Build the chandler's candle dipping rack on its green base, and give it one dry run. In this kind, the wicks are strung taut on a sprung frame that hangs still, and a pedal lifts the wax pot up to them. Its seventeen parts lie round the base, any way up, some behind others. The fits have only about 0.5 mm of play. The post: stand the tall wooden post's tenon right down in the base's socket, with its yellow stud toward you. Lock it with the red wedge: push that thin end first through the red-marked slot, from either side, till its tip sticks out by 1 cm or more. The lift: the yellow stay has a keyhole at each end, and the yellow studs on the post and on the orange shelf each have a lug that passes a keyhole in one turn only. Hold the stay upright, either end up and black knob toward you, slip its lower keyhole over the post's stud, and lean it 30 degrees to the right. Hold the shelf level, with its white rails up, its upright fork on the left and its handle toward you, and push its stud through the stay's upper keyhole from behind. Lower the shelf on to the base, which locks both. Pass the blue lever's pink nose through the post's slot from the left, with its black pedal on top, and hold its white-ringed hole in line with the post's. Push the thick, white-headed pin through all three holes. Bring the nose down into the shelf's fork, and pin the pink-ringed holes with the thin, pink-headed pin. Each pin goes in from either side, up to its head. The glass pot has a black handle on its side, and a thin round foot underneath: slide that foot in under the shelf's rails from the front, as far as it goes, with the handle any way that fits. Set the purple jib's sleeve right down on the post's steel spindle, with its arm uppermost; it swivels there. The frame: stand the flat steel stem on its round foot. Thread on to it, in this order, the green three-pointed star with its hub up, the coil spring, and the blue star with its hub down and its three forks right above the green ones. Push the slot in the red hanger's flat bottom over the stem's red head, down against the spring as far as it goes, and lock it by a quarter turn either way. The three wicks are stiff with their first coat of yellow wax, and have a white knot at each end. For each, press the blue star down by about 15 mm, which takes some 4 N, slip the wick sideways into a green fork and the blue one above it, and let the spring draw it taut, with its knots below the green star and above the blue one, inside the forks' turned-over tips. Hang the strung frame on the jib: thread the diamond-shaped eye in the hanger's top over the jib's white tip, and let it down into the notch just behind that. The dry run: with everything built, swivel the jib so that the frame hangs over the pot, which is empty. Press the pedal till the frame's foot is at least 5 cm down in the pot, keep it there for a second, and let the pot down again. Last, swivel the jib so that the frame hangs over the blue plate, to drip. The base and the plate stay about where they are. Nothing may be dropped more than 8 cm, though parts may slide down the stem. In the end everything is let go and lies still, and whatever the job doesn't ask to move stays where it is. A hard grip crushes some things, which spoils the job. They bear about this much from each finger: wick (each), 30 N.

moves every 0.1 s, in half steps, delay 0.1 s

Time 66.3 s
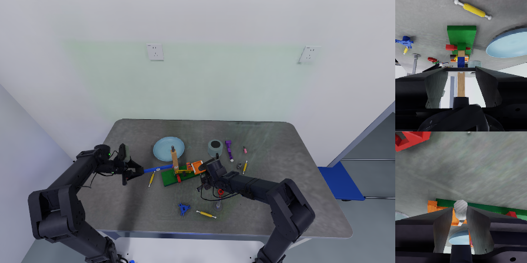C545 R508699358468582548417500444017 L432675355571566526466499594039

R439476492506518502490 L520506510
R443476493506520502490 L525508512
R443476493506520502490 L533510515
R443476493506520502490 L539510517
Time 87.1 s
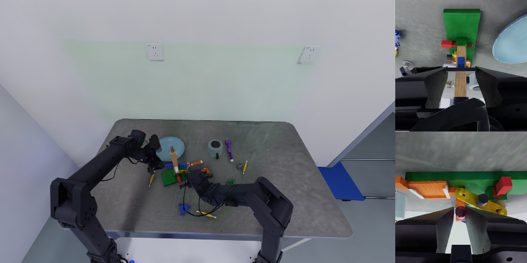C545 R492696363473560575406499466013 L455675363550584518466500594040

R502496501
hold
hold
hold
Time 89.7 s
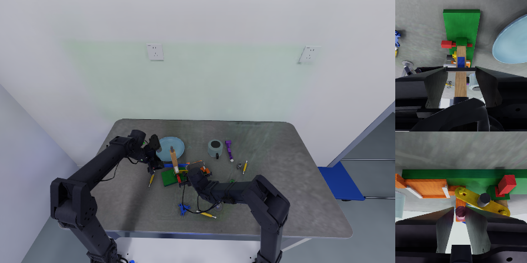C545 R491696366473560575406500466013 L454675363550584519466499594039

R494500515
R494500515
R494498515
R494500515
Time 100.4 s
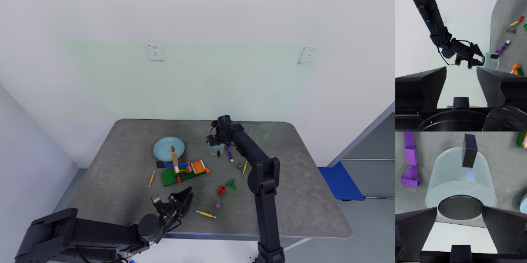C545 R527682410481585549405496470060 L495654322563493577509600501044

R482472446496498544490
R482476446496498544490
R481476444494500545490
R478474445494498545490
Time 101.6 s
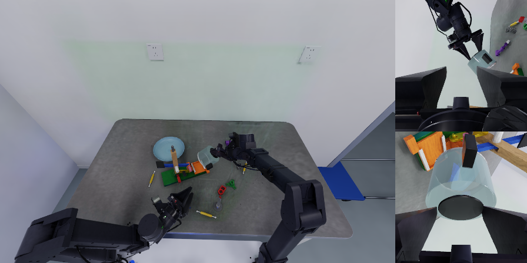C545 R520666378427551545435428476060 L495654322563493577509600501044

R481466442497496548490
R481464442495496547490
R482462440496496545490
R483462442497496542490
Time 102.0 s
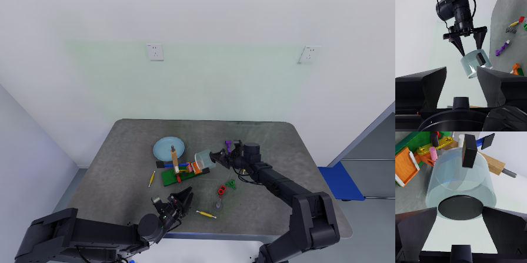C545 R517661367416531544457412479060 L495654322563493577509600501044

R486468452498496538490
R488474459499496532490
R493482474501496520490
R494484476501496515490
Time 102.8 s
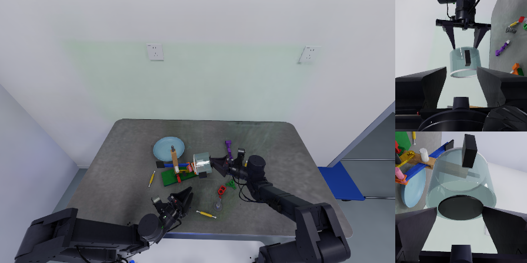C545 R515655357411507544483403482060 L495654322563493577509600501044

R495492479500496511490
R495492479502498511490
R496494483502498507490
R497496490
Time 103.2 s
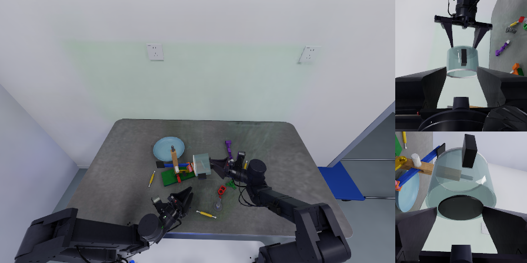C545 R514653354410501543490402482060 L495654322563493577509600501044

R500500496
R501502496
R501502496
R501502496
hold
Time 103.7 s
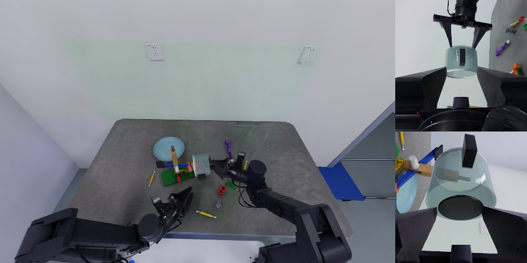C545 R514653354410500543491402482060 L495654322563493577509600501044

hold
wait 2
L514500520503500499500
L528500538506500500500
L524496528
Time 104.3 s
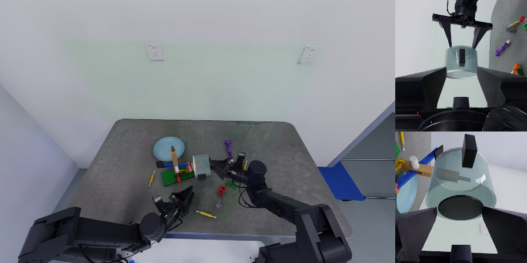C545 R514653353410500543491402482060 L496654323563493577509600501044

L521494523
L522496526504502500500
L525498529
L516498515
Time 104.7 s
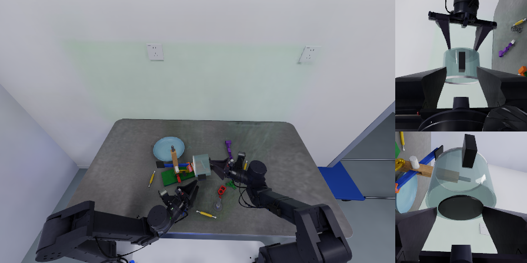C545 R514653353410500543491402482060 L500654329563491577509599504044

L513496511
L512498513
L514498514
L513500511
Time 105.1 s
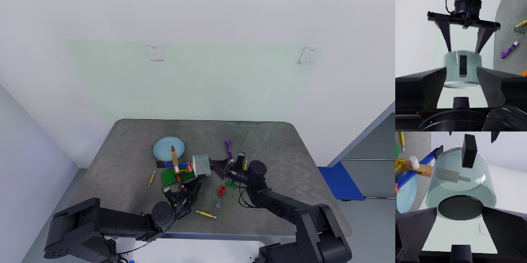C545 R514653353410500543491402482060 L503653333563490577510599505044

L511502511
L511502511
L513502511
L510502508
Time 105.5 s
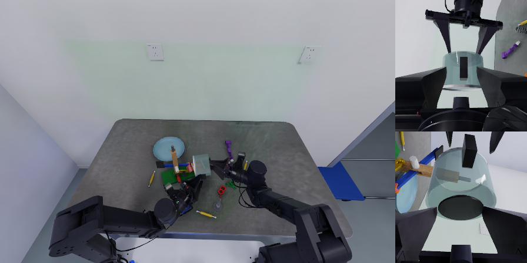C545 R514653353410500543491402482060 L505653335563490577510599505044

L506504502501502503460
L502504501502502501460
L502504501502502501469
L500498500503500499489
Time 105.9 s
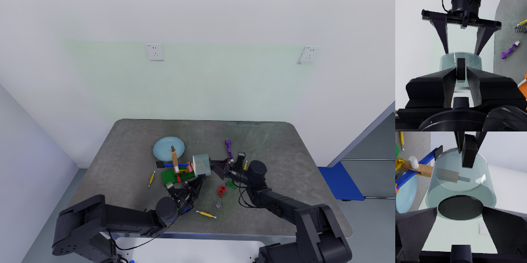C545 R514653353410500543491402481060 L506654336563491577509600505012

L501498498502500501489
L500498500500500500489
hold
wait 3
R498502499500500500516
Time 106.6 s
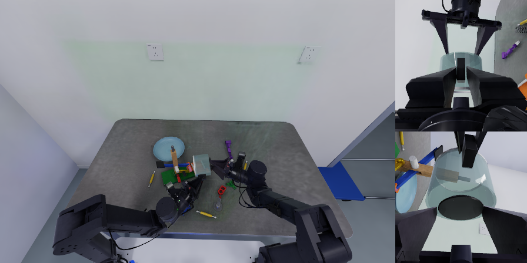C545 R514653353410500543491402481060 L506654336563490577509599505012

R498502499500500500516
R499502502500500500514
R499504502 L500492500
L500492500
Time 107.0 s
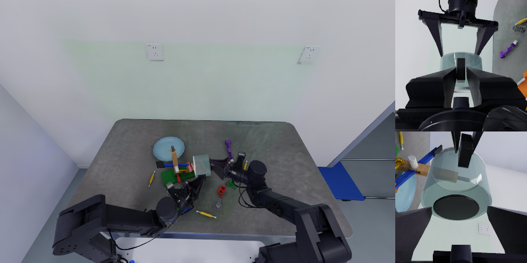C545 R514652353410500543491402481074 L506654336563492577507600504012

L500492500
L500492500
R502502501 L500494500
R503500499
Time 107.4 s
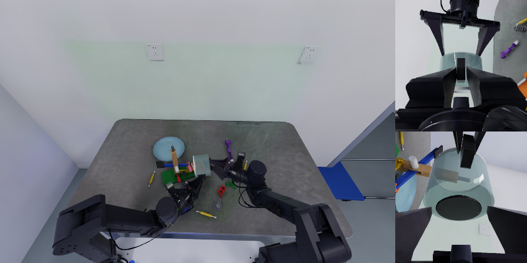C545 R514653353410500543491402481074 L506654336563491577508600505012

R508500501
R515498501
R536500507501500498500
R553502512500500494500
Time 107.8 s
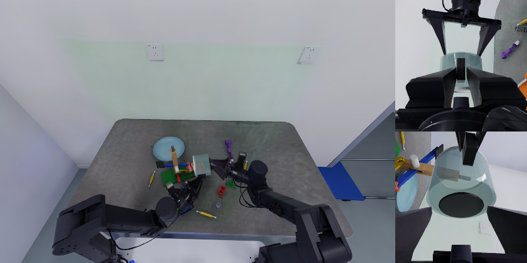C545 R516653354410500543491402482074 L506654336563491577508600505012

R549520529499504480500 L500512504501500515490
R534538541497504469500 L503526510499500532490
R527552549496506460500 L504540512496502544490
R530560552495508457500 L504548512496502550490
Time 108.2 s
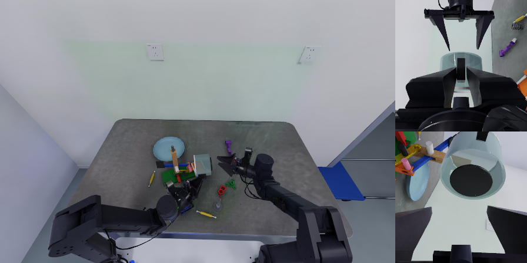C545 R524656360412512545478404483074 L506655337564497577499600505012

R530560552495510457500 L504550512496500550490
R530560552495510457500 L504548512496500550490
R531558553495508456500 L501546513496500550490
R533556553495508456500 L499546515496500550490
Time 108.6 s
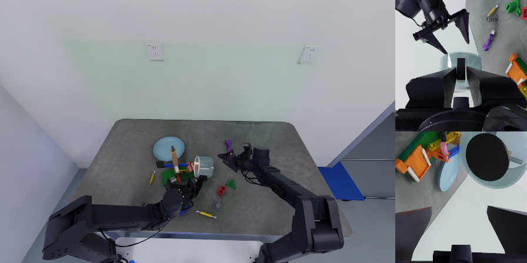C545 R528666370420535549453412487074 L508662340563517576472596502012

R534556551495508457469 L497546514497498548490
R531556553495510457469 L495546513499498549490
R531556553495510457480 L494548517498498551490
R530554552495508457500 L491546518497496552490
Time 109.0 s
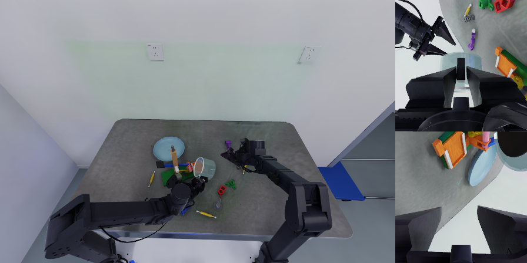C545 R533675379433554551434425492047 L509668341559533574450587501012

R531554553495508457500 L491546518498496551490
R531554553495508457500 L487548517498496551490
R534554551495510457500 L488548515498496551490
R534554551495510457500 L487544517500496551490
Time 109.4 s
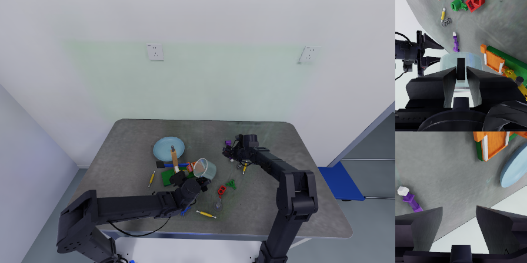C545 R538684390452570552416445497044 L510675344548549572429570500012

R534554551495510457500 L487542517499496553490
R534554551495510457500 L485542516499496553490
R534552551495510457500 L484542515501496554490
R532548546493508461500 L482540514501496549490
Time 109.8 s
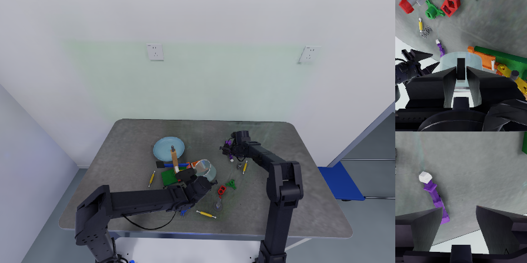C545 R544695401478582552404472504044 L511682347531564570411545499012

R525534531495506473500 L479530511503496537490
R521530523496506477500 L479522509502494533490
R519526524497506480500 L483518511503494531490
R517528522497506480500 L483518511504496529490
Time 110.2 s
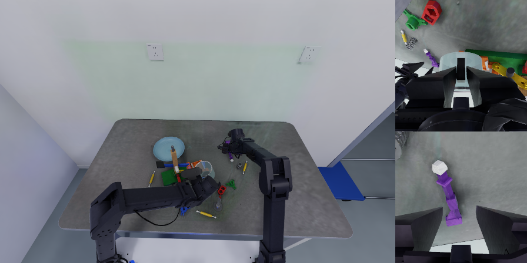C545 R548700407492586551401487506044 L511687348521569569404529499012

R515526516496504483500 L479518509505496527490
R514520514497504486500 L479514509506494524490
R510514508497504490500 L482508508506494519490
R506510502498502495500 L482510508505496521490
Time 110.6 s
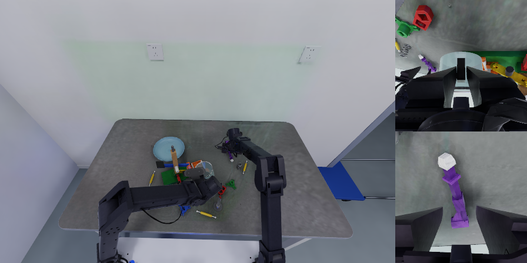C545 R550704411503586550400498509044 L511690349513572569402518500012

R503508499 L482514508505496526490
R503506499 L481518510504496529490
R503506499 L479518509503494531490
R503506499 L479514509505494527490
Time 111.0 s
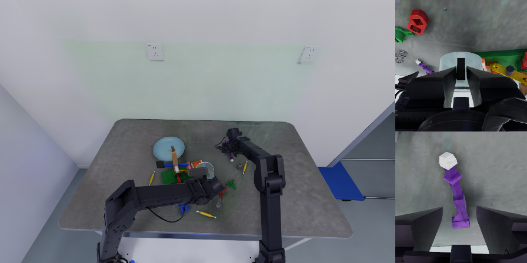C545 R550704411504586550400500509044 L511692350507573568400510500012

R503506499 L478508507507496522490
R503504499 L479504505507496515490
L481500506508496514490
L481500506507494511490
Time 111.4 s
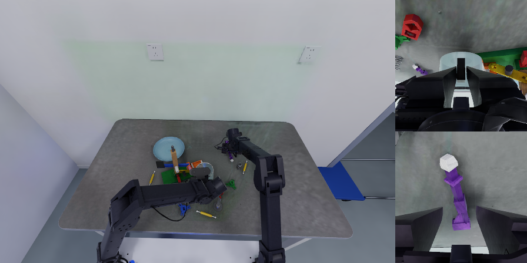C545 R550705411505587550400500509044 L511693350503574567400504500012

L481500506507494511490
L481502506507496511490
L484500503505496508490
L491500501502498505490
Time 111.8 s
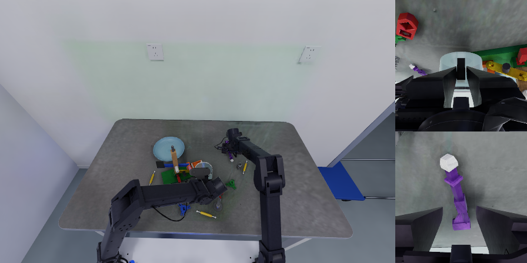C545 R551705411505587550400500509044 L510693351500572569400501499012

L494502500
hold
hold
hold
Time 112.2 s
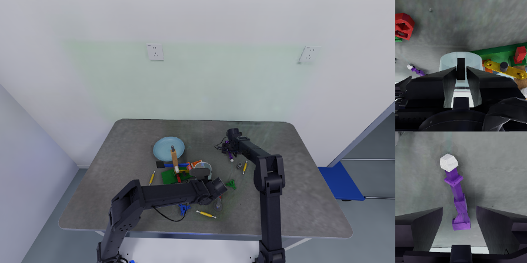C545 R551705411505587550400500509044 L509693351498572569400499499012

R499512508 L496506505
R499524513 L495510509
R500526517 L494510511
R502518518 L496508509
R501506515 L500506504
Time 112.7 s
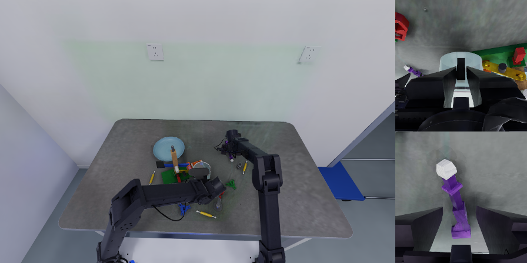C545 R550710413505587548400501509044 L508695352497572570400499498012

R499504513 L501504509
R498506510 L498504512
R498508512 L496504516
R498506510 L500504511
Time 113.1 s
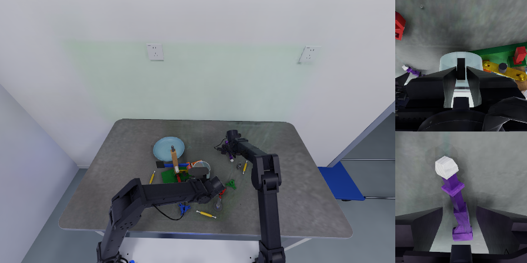C545 R551712414505587549400500510044 L507695353497571570400498498012

R497500507 L502506505
R498496506 L504510501
R498496506502500501460 L504508501
R498496506502500501460 L504508501
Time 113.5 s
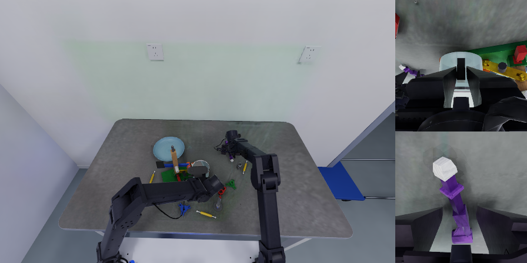C545 R551712415505587549400501510037 L506696355497571570400498497012

R499498504502500501470 L504504500
R500500500500500500485 L504504500
R500498500500500500485 L505504498
R500500500500500500485 L505504498
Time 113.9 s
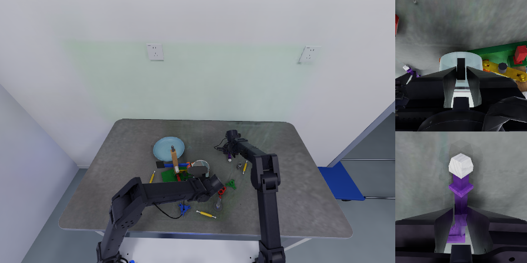C545 R551712415505587549400500510016 L506696355497571570400498498012

L504502500
L504502500
L503502499
L503502499
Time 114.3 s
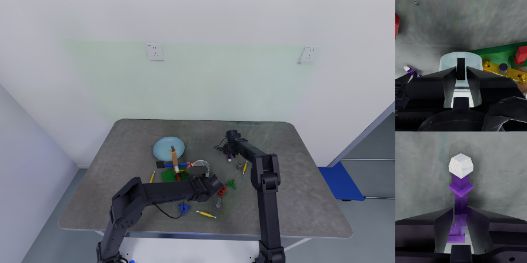C545 R551712415505587549400500510016 L506696355498571570400499498012

L503502497
L503502497
L503502497
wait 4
L500500500500500500507
L499498502
L499498508
L497498514
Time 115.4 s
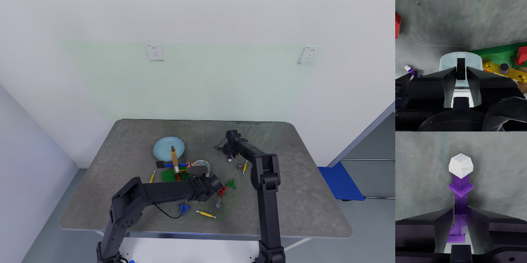C545 R551712415505587549400500510016 L507696355498572570400499498012

L493498519
L491500518
L491500518
L490498520
